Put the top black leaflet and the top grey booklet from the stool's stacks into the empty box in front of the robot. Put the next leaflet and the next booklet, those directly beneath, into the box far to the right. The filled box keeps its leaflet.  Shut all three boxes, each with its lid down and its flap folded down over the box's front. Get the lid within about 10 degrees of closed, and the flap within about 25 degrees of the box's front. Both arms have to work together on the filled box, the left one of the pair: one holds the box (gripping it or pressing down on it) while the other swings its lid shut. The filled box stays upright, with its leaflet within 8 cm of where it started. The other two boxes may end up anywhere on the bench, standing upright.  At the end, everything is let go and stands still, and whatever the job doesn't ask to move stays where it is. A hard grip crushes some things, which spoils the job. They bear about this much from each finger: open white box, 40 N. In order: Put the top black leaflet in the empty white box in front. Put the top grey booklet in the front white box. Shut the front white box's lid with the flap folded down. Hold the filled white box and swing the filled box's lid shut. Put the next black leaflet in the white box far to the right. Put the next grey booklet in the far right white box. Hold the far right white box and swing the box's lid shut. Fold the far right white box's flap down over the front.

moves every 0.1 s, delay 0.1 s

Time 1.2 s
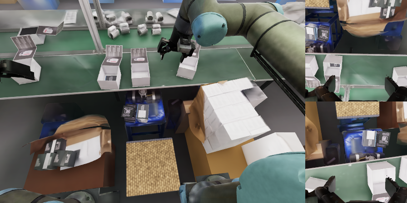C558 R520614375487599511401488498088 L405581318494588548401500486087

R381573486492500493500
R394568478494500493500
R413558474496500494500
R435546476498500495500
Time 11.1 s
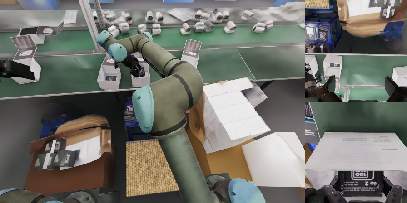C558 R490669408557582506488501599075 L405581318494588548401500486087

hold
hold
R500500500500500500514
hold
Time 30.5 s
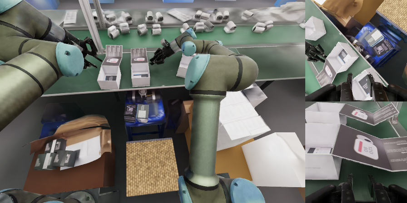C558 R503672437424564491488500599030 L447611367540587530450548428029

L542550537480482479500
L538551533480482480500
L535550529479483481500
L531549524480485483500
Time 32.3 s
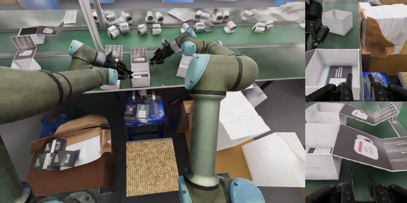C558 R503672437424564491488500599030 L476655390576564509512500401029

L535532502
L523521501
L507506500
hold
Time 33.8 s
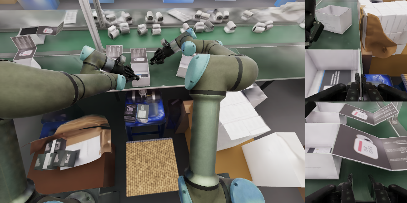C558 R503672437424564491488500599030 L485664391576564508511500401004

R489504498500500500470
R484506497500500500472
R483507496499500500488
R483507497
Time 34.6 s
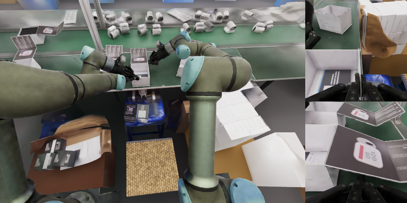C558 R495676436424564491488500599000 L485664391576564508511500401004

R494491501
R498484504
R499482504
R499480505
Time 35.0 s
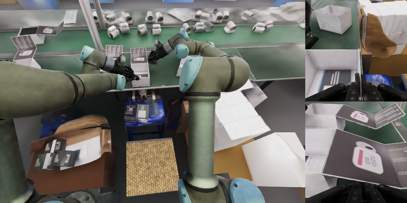C558 R492674437424564491488501599000 L485664391576564508511500401004

R499481504
R499481505
R499481504
R498485504
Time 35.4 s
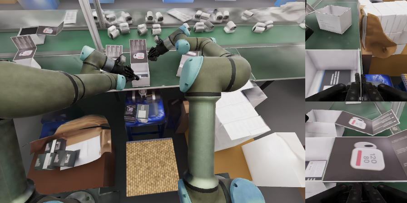C558 R492668438424564490488501599000 L485664391576564508511500401004

R499485500
R499484498
R499481495
R499481496
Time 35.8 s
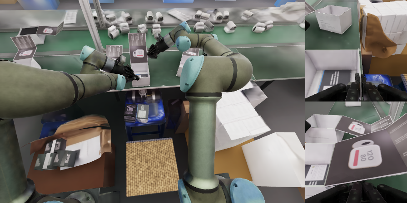C558 R492663439424564491488501599000 L485664391576564508511500401004

R499481496
R499481496
R499481496
R499485496
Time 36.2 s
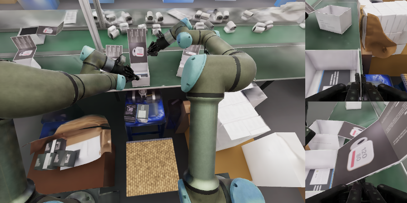C558 R492658438424564491488501599000 L485664391576564508511500401004

R500487493
R500488490
R500486488
R501486488
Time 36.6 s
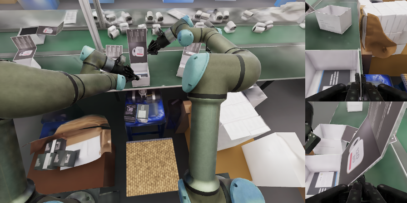C558 R492653435424564490488501599000 L485664391576564508511500401004

R501486488
R501487488
R501487488
R501487489
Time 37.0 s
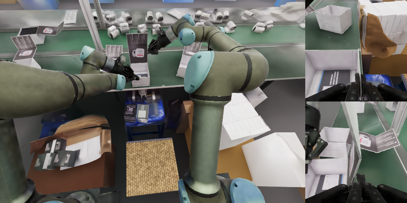C558 R493649431424564490488501599000 L485664391576564508511500401004

R501489487
R500492486
R501493484
R501493484
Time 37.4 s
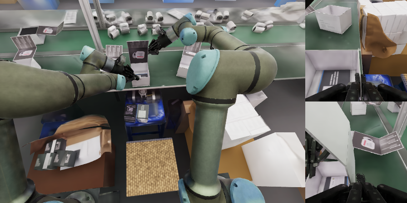C558 R493646426424564490488501599000 L485664391576564508511500401004

R501493484
R500493484
R500493484
R500493484
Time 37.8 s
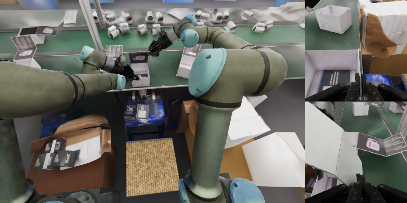C558 R494644420424564490488501599000 L485664391576564508511500401004

R500495489
R501497489
R501500487
R501501483
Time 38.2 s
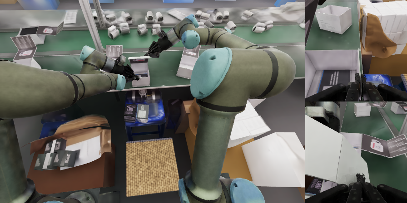C558 R494643416424564491488501599000 L485664391576564508511500401004

R501502484
R501501484
R501501484
R501501485
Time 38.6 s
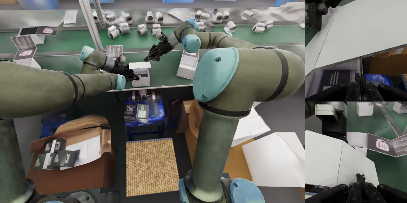C558 R494644411424564491488501599000 L485664391576564508511500401004

R501501490 L500500500500500500514
R500500495 L500500500500500500511
R500499498 L495497500500500500511
R500499497 L491493499
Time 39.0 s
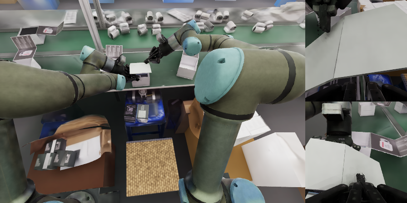C558 R495644407424564491488501599000 L485664391576564508511500401015

R500500497 L487490499
R500500496 L487489499
R500500497 L486489499
R501500496 L486489499
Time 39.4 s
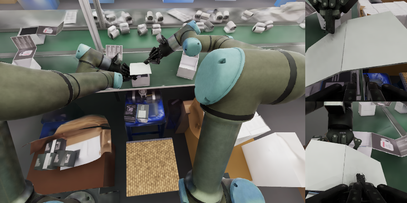C558 R495645406424564491488501599000 L481661390576565508511500401014

R501500497 L486490499
R501500497 L487490499
R500500498 L491492499
R500503495 L490492499
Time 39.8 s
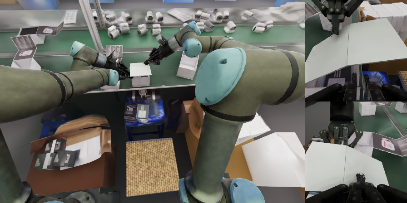C558 R495645405424564491488501599000 L476657390576565508511500401014

R501505491 L489493499
R501507489 L485491499
R501507489 L486491499
R501508489 L485491499
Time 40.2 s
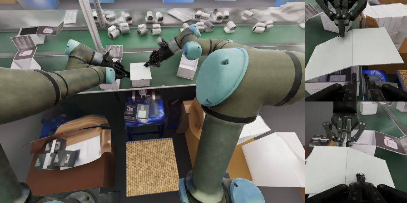C558 R495647403424564491488501599000 L473655389576565508511500401014

R501507489 L486491500
R501507489 L485491500
R501507489 L486490500
R501505492 L489492500
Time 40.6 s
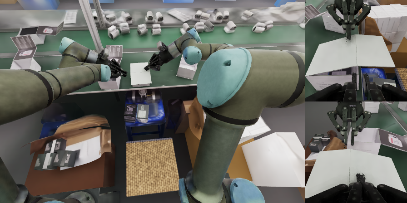C558 R495651398424564491488501599000 L467652389576565508511500401014

R501505491 L495495500
R501505489 L499497501
R501507485 L500497501
R501507485 L500497501
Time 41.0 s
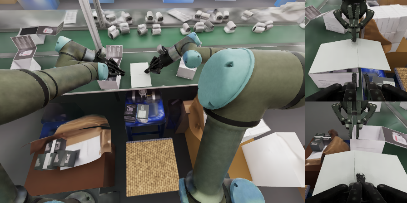C558 R496653395424564491488501599000 L465651389576565508511500401014

R502507485 L500497501
R502507485 L500497501
R502506487 L500497501
R501509489 L500498500
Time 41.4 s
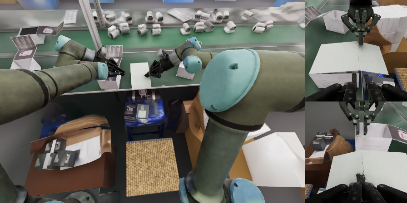C558 R497656390424564491488501599000 L465650389576565508511500401014

R501511491 L500498500
R501513491 L500498500
R501514490
R501514490 L500498500
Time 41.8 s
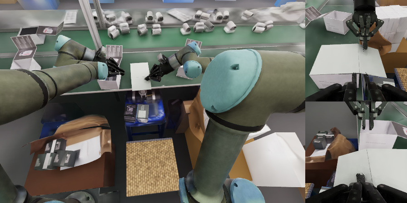C558 R497660386424564491488500599000 L465649389576564508511500401014

R501514490
R501514490 L500498500
R501514490
R501515497 L500498500
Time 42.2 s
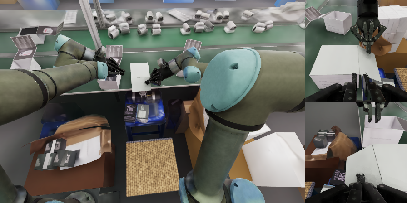C558 R497665383424564491488500599000 L465649389576564508511500401014

R500515503
R500516507 L500498500
R499515507
R499515507 L500499500
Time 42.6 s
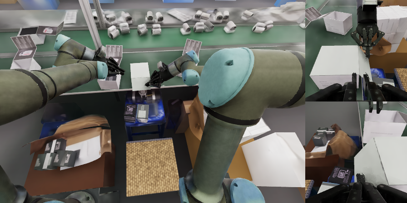C558 R497670384424564491488500599000 L465649389576564508511500401014

R499514507 L500499501
R498514506 L500498500
R498515506
R498511505
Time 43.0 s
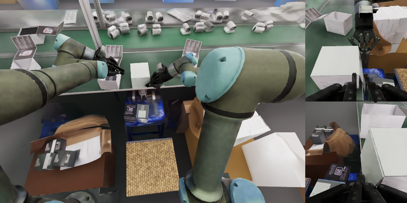C558 R497675386424564491488500599000 L465648389576564508511500401014

R503501501 L500500500
R507492497
R511488495
R512488496 L500499500
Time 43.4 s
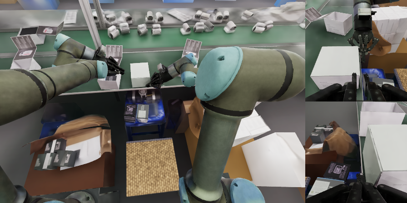C558 R499676387424564491488501599000 L465648389576564508511500401014

R511489496
R510490497 L500498500
R509491497
R508491497
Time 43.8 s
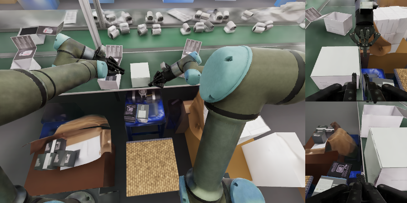C558 R502672386424564491488501599000 L465648389576564508511500401014

R507492497
R506493497 L500498500
R505495498
R506491498501499500530 L500495500500500500515
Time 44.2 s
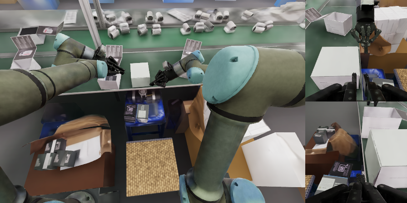C558 R505670385424564491488501599000 L465647389576564508511500401014

R507488499501499500530 L500493500500500500515
R509484499501499499528 L500489500500500500514
R509484500500500499515 L500489500
R507488500 L500492500
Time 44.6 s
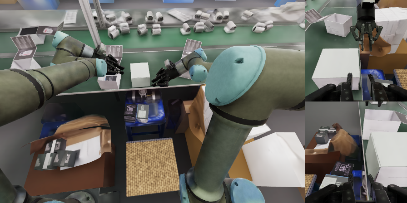C558 R507666385424564490487500599029 L465645389576564508511500401030

R504494500 L500496500
R501498500
hold
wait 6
L498500504
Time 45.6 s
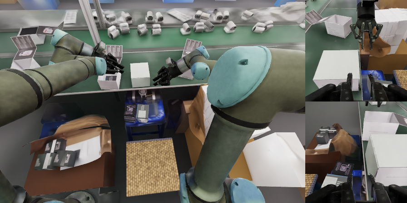C558 R509664385424564490488500599030 L465643389576564508511500401030

L493502513
L485504526500501501500
L477508538
L469510547500502501500
L461513552499503501500
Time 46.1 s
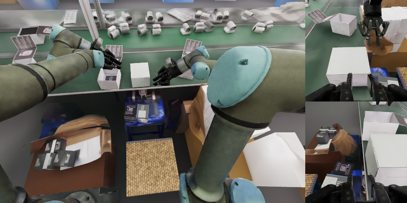C558 R509664385424564490487500599030 L459643399576565508510500400030

L455514553499503501500
L450516550499503501500
L447518545500503500500
L446518539500503499500
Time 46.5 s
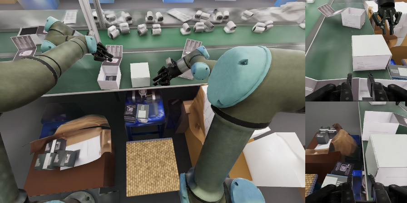C558 R509664385424564490487500599030 L442648417575566505506500400030

L449517531500503499500
L453516523
L460515517500502499500
L469513511
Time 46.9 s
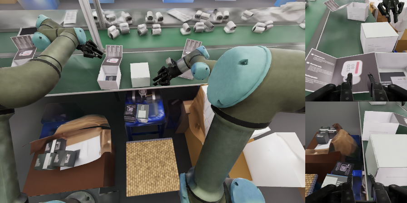C558 R509664385424564490487500599030 L423653427576565502503500400030

L481509506
L492506502
L498504500
L500504500
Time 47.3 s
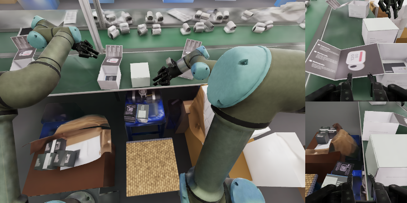C558 R509664385424564490488500599030 L416655429576564502502501400030

L500504500
L500504500
L500503499
L500502500
hold
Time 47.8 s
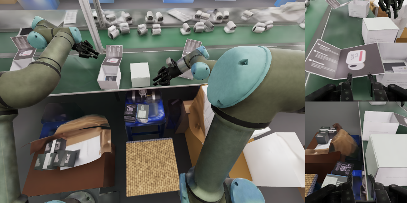C558 R509664385424564490488500599030 L416655429576564502502500400030

hold
hold
L500516500
L500545500
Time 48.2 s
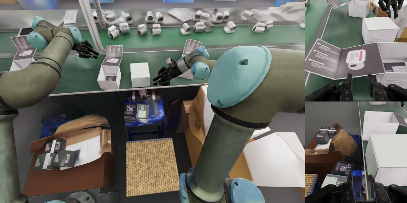C558 R509664385424564490488500599030 L416656429576564502502500400030

L500557499
L500538499
L500512500
hold
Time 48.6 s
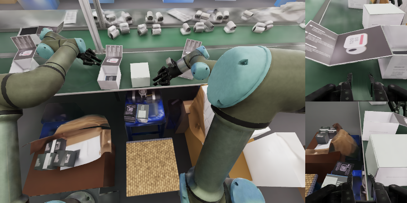C558 R509664385424564490488500599030 L416670429576564502502500400030

hold
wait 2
R485482502500501500500
R457448503500503500500
R444433502500503500500
